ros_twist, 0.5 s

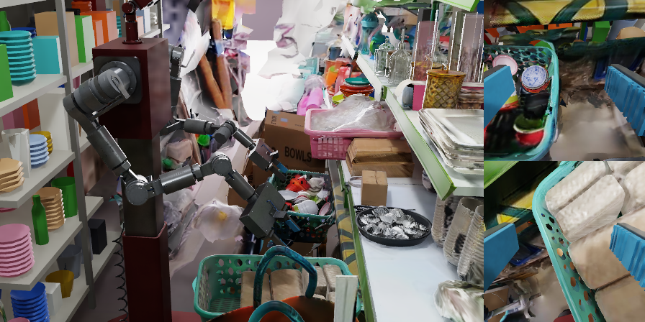R 524 -315 12, 65 8 -75, -32 -87 -37, 74. L 467 372 -52, 76 0 -65, -3 -100 -3, 74. Base. Camera 568 -1797 792, -12 93 -34, 99 13 0

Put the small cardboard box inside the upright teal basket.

right_twist: {linear: {x: -0.012, y: 0.119, z: 0.051}, angular: {x: 0.68, y: 0.43, z: -0.61}}
right_gripper: {position: 0.074}
left_twist: {linear: {x: 0.000, y: 0.000, z: 0.000}, angular: {x: 0.00, y: 0.00, z: 0.00}}
left_gripper: {position: 0.074}
cmd_vel: {linear: {x: 0.000, y: 0.000}, angular: {z: 0.000}}
